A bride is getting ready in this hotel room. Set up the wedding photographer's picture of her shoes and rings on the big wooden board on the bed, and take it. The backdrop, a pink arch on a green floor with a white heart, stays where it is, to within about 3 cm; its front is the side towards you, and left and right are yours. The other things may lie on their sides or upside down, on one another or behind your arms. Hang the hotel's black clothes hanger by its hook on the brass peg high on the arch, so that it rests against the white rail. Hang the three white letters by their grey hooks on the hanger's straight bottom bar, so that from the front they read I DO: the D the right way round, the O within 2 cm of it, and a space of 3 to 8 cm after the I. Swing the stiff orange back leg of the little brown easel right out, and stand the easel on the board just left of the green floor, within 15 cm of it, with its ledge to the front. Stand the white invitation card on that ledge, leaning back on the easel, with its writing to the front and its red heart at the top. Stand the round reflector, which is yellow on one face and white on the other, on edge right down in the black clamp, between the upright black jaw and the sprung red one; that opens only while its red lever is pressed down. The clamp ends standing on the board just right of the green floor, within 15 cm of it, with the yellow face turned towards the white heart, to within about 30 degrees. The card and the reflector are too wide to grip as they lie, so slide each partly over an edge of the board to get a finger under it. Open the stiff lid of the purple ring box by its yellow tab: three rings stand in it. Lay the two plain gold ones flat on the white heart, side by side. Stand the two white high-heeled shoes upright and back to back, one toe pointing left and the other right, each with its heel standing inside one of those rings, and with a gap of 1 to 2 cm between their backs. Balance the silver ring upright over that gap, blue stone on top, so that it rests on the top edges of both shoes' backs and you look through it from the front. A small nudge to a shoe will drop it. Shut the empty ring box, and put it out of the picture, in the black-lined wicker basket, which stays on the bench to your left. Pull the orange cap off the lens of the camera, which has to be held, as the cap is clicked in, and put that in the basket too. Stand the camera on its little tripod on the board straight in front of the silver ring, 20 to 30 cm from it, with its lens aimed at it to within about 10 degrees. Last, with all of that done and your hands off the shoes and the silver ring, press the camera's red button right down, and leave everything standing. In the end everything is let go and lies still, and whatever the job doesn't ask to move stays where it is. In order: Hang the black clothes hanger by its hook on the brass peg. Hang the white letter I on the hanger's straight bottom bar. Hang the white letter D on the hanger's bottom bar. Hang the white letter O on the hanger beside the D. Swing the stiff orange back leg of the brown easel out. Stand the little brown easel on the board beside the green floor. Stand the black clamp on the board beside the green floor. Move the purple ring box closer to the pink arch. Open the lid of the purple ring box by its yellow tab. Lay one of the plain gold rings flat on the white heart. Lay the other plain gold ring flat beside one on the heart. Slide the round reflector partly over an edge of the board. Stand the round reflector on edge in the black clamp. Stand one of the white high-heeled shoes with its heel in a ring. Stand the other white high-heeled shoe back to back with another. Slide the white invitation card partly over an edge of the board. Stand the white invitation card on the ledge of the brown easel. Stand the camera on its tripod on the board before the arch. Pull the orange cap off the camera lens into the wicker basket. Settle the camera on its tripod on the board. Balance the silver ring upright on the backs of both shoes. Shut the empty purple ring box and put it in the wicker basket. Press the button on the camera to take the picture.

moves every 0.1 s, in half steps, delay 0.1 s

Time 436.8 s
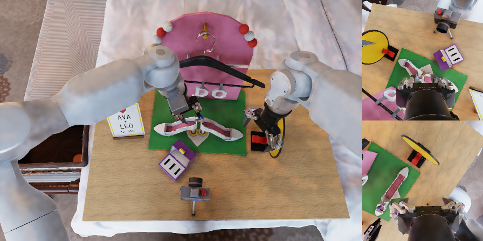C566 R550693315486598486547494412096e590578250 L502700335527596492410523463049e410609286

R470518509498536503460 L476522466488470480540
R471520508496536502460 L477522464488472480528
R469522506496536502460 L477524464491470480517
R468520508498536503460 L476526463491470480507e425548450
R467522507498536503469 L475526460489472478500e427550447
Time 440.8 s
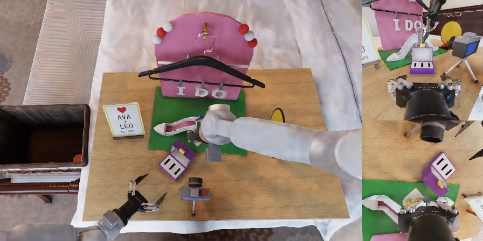C566 R504731328478595524402480493000e581604272 L471742291567532567571497430101e366649241

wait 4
L513506516
L524512531500502500500
L532510540
L527510537
L525508530
L513504518e503512500
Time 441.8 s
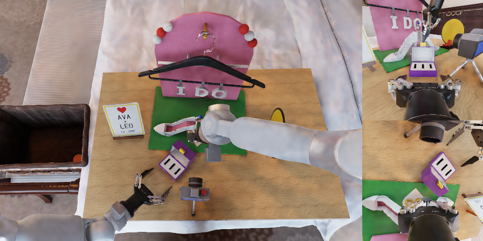C566 R504731328478595524402480493000e581604272 L477745298568532566571497429101e368653246

L512504514e499512494
L511508512
L513506513
L511504512500502500500
L507502508
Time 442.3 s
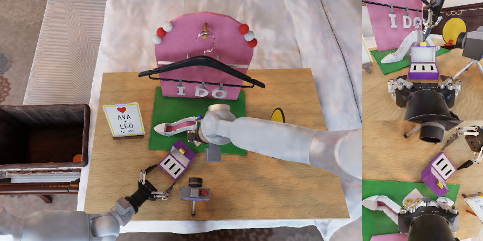C566 R504731328478595524402480493000e581604272 L480747302568532566570497429101e370656247

L508500509
L513504510
L513504513
L507500511e501510493
L502498507500498500480e496506489
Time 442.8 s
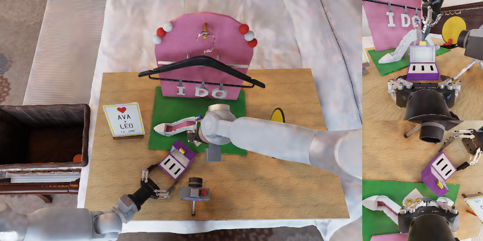C566 R504731328478595524402480493000e581604272 L482748303568532565570497428101e371657249

L499500502498498499479
L500500500498500499485
L500498500500500500489
L500498500500500500489
L500500500500500500489
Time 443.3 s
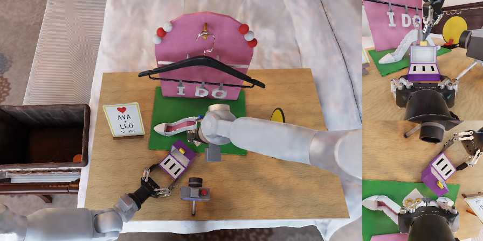C566 R504731328478595524402480493000e581605273 L482748304568532566570497429092e370658247

L503500500
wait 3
R498518499499498502500
R498538499
R499552494
R499556494e512560514
R494538488e518556509
R488522483
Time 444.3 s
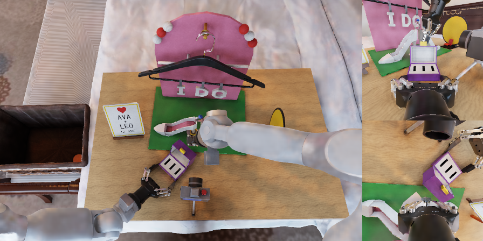C566 R503741328478595524402480492000e581611275 L482748304568532566570497429092e370658247

R482494481
R480480477
R476470476e511502496
R471470472e514508496
R469476468
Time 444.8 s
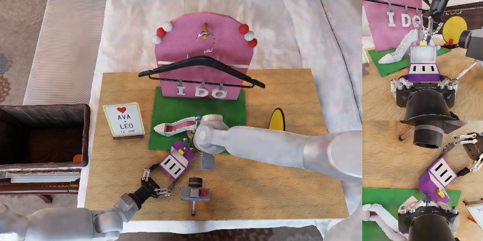C566 R500738324479595525402480493000e582614275 L482748304568532566570497429092e371658247

R467478464
R467482461
R465484460e500512503
R467490461e502520504
R465494460
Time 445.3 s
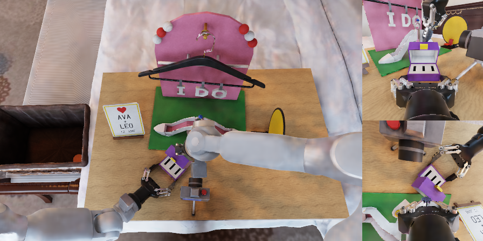C566 R493733317479594525402480493000e583614275 L482748304568532566570497429092e371658247

R470502461
R470508461
R480508471e498528506
R484510475e503534505
R486512479
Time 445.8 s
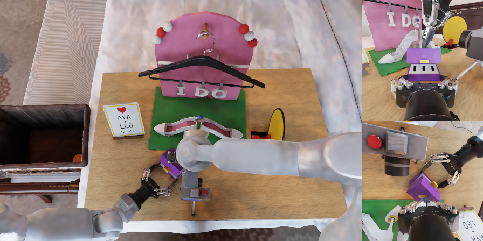C566 R487733310478594525402479492000e581618276 L482748304568532566570497429092e371658247

R489510481
R491510485
R493508487e503524502
R493508487e505530504
R491510485
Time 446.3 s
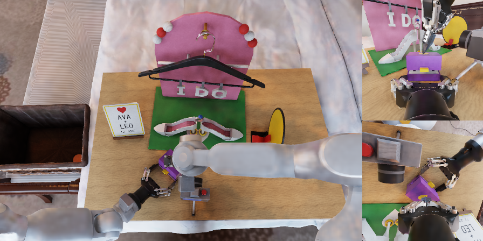C566 R484734308478594524402479492000e581622277 L482748304568532566570497429092e371658247

R494508488
R497506490
R499504494e503512500
R501502496
R501502496
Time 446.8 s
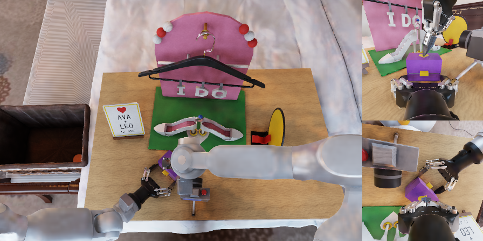C566 R483735306478594524403479493000e581625278 L482748304568532566570497429092e371658247

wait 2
R503502500
R503504500
R500506500
R500508500
R502508501e507526501
R502508501e508530499
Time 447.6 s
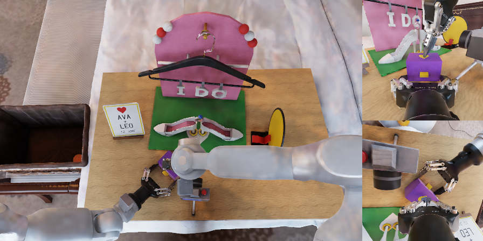C566 R483736306477594524403479492000e581626278 L482748304568532566570497429092e371658247

R500500500500500500500
hold
hold
hold
R500490500
R500480500
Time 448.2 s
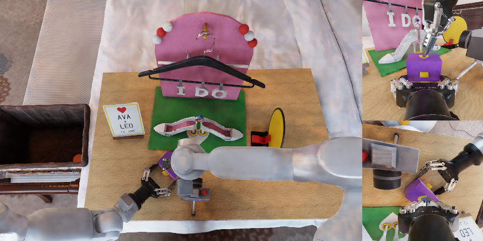C566 R483736306478594524403479491000e583628277 L482748304568532566570497429092e371658247

R500458500
R503442500
R505424497e527480486
R509414492e532478482
R504446495
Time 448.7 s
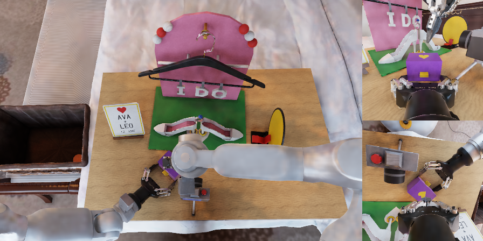C566 R485724304478595523402480492000e586625276 L482748304568532566570497429092e370658247

R499478502
hold
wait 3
R520480501 L497484500
R540466501 L497468500
R566452504 L485446506495498503490
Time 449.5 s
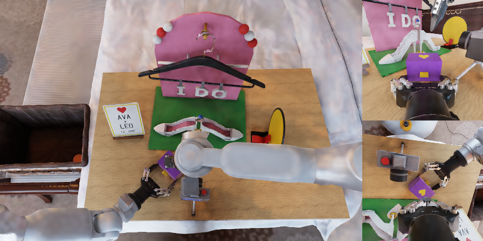C566 R487717303478595523403479491000e591622272 L481746304568533566570497429092e369656246

R580446502 L477434510491496508490
R580454505 L465428518490494510490
R573464504e567502448 L461434517490494510490
R563474501e556508455 L459442519491496511490
R550484501 L455452518491496511490
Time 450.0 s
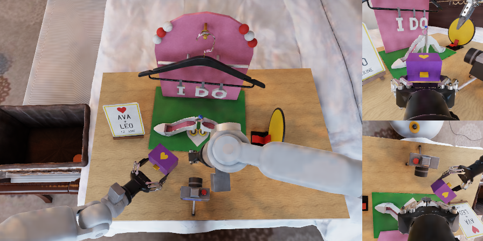C566 R506707303478595524403479491000e606618261 L473733306562546564573497432092e363643234

R544490502 L444454525491494511490
R542490502 L440458527490494510490
R524494501 L439462528493496509490
R509498502 L435466527491496511490
L432470528491494511490
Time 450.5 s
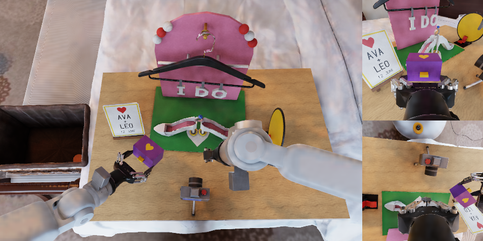C566 R515704304477594524403479492000e614618254 L459725311554559560576497435092e360633220

L431472532494494511490
L428478530493494509490
L427480531493494509490e502480478
L425482533494494511490e501480486
L425488527491496511490
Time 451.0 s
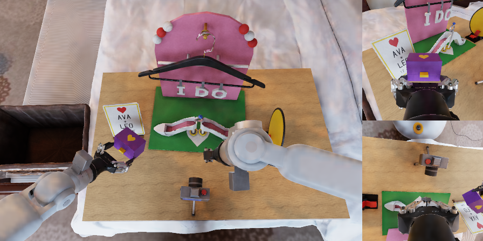C566 R515704304477594524403479491000e614618254 L442720317546568557579499438092e359630211

L425488527491494511490
L451488523498496506490
L455490521496496505490
L438494520492496507490
L424488532494494508490
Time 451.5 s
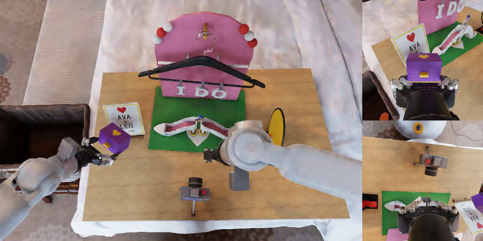C566 R515704304477594524403479491000e614618254 L428719322539576552580500440092e360628210

L422492530494494511490
L424492532494496511490
L428494530493496509490e501494518
L424496532493494509490e501494521
L425502527491494511490
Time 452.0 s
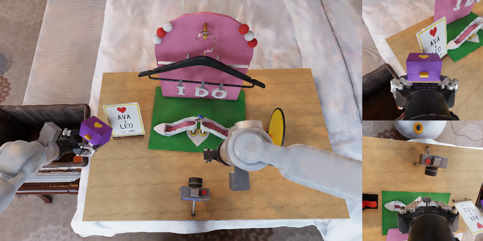C566 R515704304477594524403479491000e614618254 L410717328531582548582502443092e360629212

L426502526490494510490
L457498519496498505490
L454498520496496505490
L441504520491496508490
L425506527491494511490
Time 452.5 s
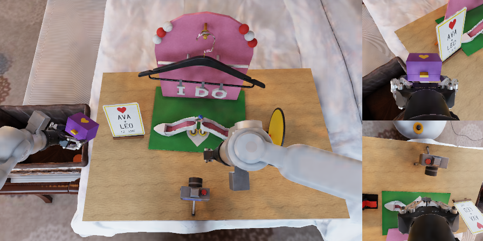C566 R515704304477594524403479491000e614618254 L396718333524587543583504445092e360629217

L424510524488494511490
L426514523487494513490
L420514526484494513490e516452564
L415520530483494515490e525440581
L415524532485494516490e535428597
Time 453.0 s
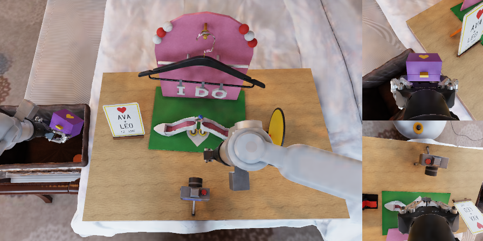C566 R515704304477594524403479491000e614618254 L380720338514592536585507448092e362622227

L420528531484494518490e544432602
L430528521484496518490
L446524516487496513490
L458520515491496511490
L464516513493496509490e544470563
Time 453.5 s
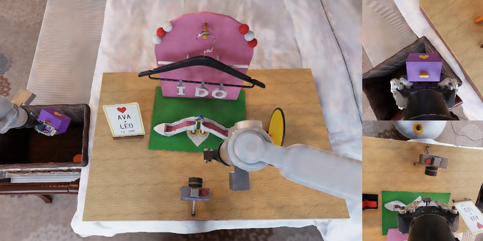C566 R515704304477594524403479491000e614618254 L364726344501597525586511451092e371610247

L478510508495498506490e543466555
L471508505494498511490
L476512501494498508490
L482510504495498506490
L488506506496498505490e531488538
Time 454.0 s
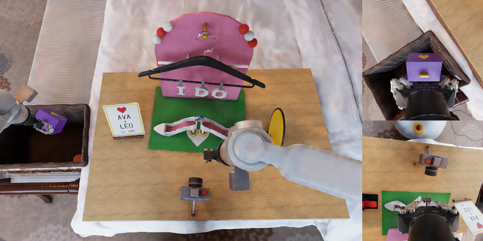C566 R515704304477594524403479491000e614618254 L358730346495598520587514452092e378607258

L489508507495498503490e538486543
L479506504495500506490
L482508501496498505490
L490504500e518496519
Le516492515
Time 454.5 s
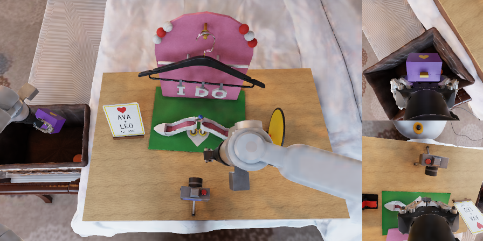C566 R515704304477594524403479491000e614618254 L356731347493598516587514453092e383606264

L494498501
hold
hold
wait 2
L500530500
L500560500
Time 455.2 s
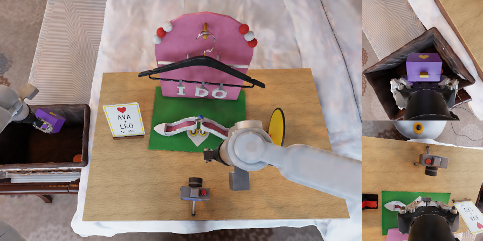C566 R515704304477594524403479491000e614618254 L356732347492598516587515453092e385606266

L501576498
L500574500
L498572499e515544530
L499542502e515524522
L494542501
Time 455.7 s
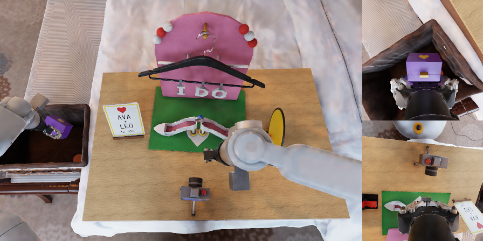C566 R515704304477594524403479491000e614618254 L356749347493598516587514453092e387616272

L495558503
L500576497
L500546500
L500544503
L499558507502502501490
